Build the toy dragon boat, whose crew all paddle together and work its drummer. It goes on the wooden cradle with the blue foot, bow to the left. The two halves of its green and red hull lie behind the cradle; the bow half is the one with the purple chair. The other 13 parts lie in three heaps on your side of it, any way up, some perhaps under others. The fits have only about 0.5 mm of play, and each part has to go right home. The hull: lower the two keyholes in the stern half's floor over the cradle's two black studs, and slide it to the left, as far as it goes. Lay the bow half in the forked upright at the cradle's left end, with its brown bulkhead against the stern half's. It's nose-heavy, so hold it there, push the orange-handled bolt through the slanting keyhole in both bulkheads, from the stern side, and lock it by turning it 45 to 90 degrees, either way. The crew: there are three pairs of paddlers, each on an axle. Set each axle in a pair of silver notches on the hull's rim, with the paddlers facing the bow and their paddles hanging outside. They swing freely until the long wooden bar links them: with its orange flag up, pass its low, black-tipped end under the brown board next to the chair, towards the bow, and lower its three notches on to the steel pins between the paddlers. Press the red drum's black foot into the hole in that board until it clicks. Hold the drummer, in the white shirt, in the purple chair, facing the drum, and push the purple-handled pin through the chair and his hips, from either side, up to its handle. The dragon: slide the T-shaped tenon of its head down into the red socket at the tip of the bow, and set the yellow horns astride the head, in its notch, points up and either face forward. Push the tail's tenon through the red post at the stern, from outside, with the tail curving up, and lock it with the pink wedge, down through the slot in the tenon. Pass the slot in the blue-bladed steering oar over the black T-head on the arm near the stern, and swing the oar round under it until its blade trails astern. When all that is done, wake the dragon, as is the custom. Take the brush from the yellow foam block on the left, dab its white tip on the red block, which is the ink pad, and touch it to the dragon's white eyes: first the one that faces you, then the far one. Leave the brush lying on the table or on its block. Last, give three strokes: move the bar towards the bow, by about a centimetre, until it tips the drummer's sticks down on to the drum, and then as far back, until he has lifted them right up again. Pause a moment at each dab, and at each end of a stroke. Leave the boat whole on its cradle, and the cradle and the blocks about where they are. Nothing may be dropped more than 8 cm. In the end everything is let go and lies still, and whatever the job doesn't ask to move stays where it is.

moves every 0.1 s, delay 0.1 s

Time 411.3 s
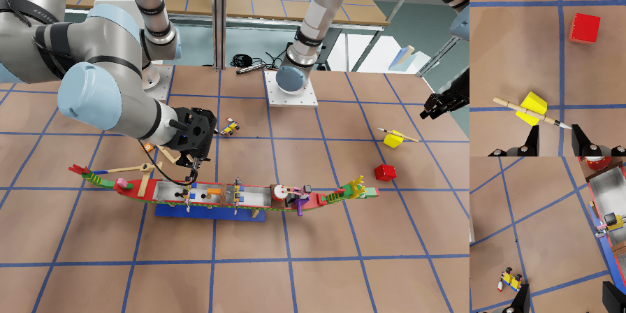C560 R492617323545584531477544413070 L679625367500600500400500498033

R530547546517505526500
R533554555518506532500
R534559563517507537500
R533561568515507541500
R531562572512506544500
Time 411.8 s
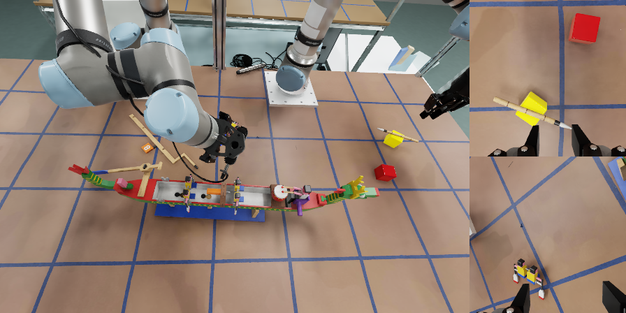C560 R500630337524587544460550423070 L679625367500600500400500498033

R528561573508506546500
R524558572504505546500
R521553569500504545500
R517548564497502542500
R514542557494501538500
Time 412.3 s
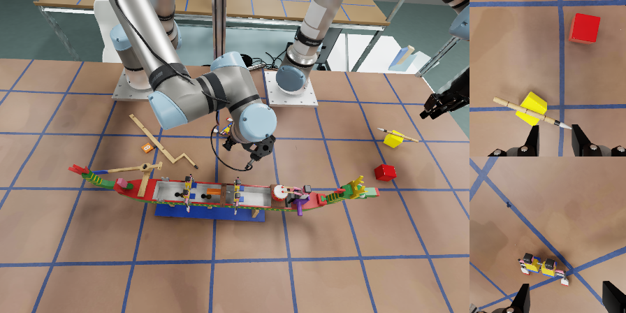C560 R509650360482584551434528430070 L679625367500600500400500498033

R511535549493500532500
R508527539492499526500
R505519528493499519500
R503512517495499512500
R502506510497500507500
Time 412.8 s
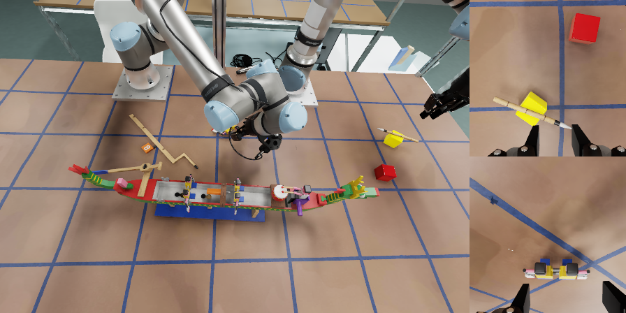C560 R512659373458579545430504429070 L679625367500600500400500498033

R501503505499500504500
R501501502
hold
hold
hold
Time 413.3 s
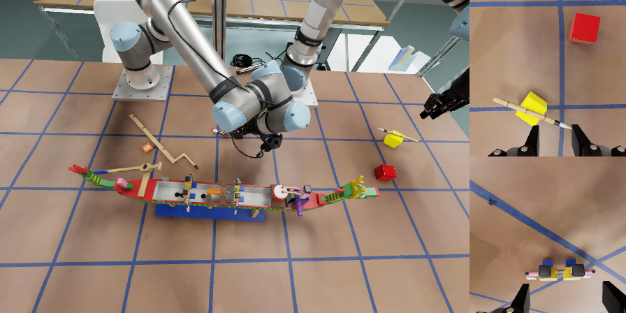C560 R512660374455578545430501429070 L679625367500600500400500498033

hold
hold
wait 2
R497504503503500503508
R495509505506500506508
R493514507509500510508
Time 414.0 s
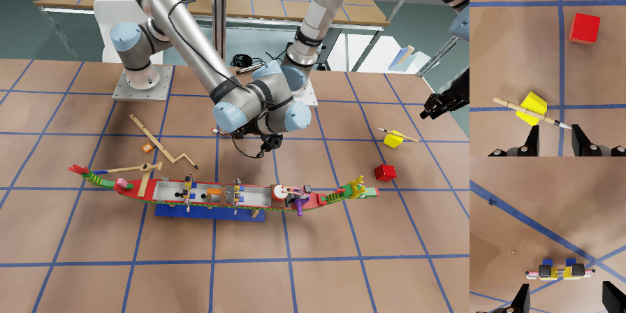C560 R512661374454577545430501429070 L679625367500600500400500498033

R493513507509500509508
R492515508509500510500
R491516509509500510500
R491516509510500510500
R491516509509500510500
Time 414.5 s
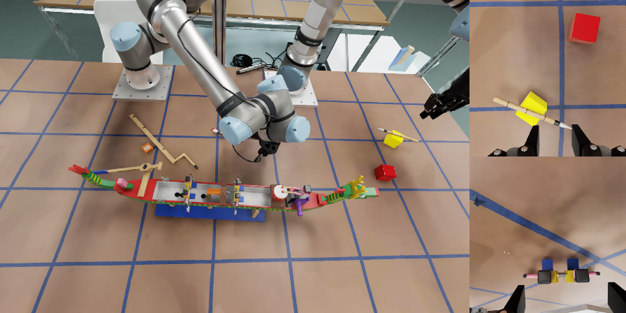C560 R510665377447567552430500429078 L679625367500600500400500498033

R491514509507500508500
R491513509505500505500
R491511509503500503500
R492510508
R492509507
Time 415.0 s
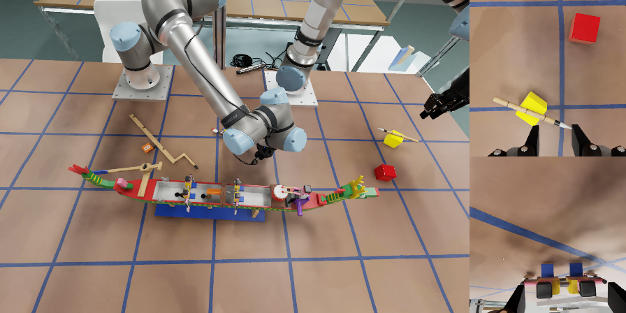C560 R507669379443560556430500429078 L679625367500600500400500498033

R494507506
R496504504
R497502502
R498500501500500500460
R499499500500500500460
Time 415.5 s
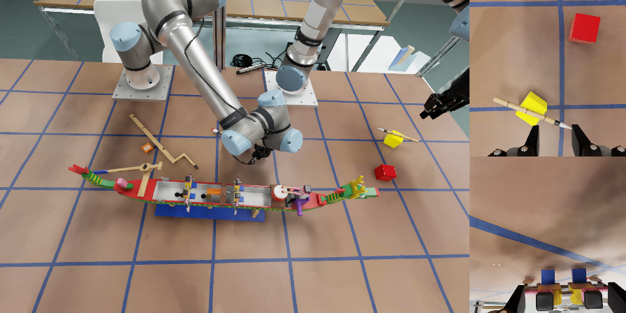C560 R506671381443559557430500429078 L679625367500600500400500498033

R500499500500500500460
hold
R500499500500500500460
R500499500500500500460
R500500500500500500460
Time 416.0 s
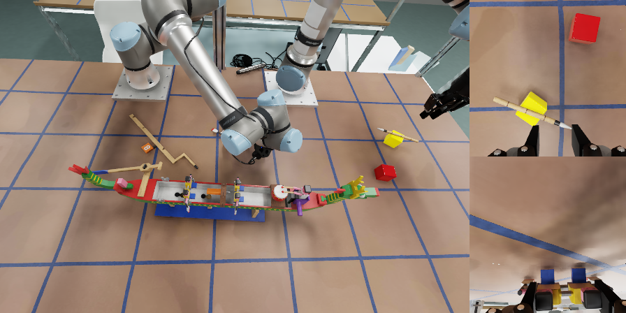C560 R505671381443559556430500429057 L679625367500600500400500498033

R500500500500500500460
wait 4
R500498500
R500496500
R500490500
R500485499
R500480499
R500480499
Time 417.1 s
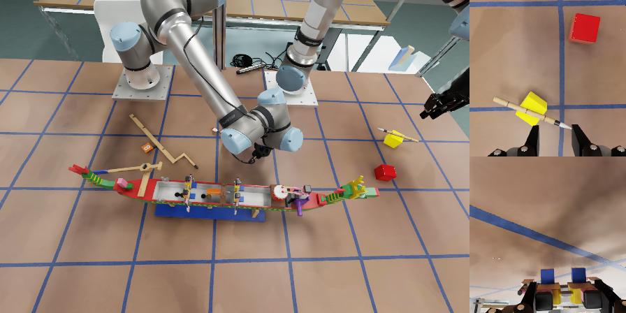C560 R505668381442559557430500429057 L679625367500600500400500498033

R500485499
R500490499
R501494499
R501497500
hold
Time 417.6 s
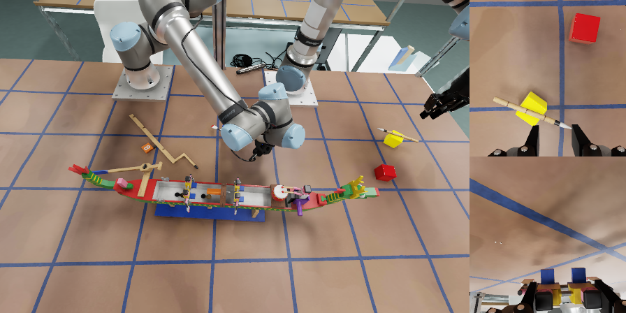C560 R505664381443559557430500429057 L679625367500600500400500498033

hold
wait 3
R500499497500500498490
R499494489501500494490
R497485476501500488490
R493475461502500481490
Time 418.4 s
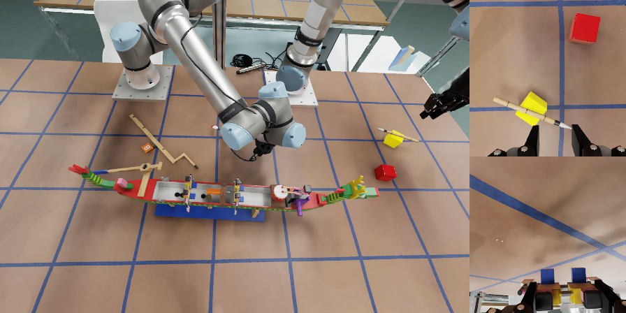C560 R506663379444561556430502429057 L679625367500600500400500498033

R489464446502500474490
R483453432501498467490
R477443421499497462490
R470435413495494459490
R463428409492492457490
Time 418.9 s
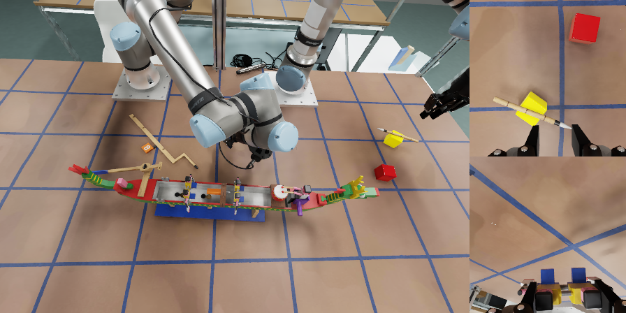C560 R502652363462573557434522428057 L679625367500600500400500498033

R456424409488490457490
R451421412485489459490
R448422419483488463490
R448425428482488468490
R451433439482488473490
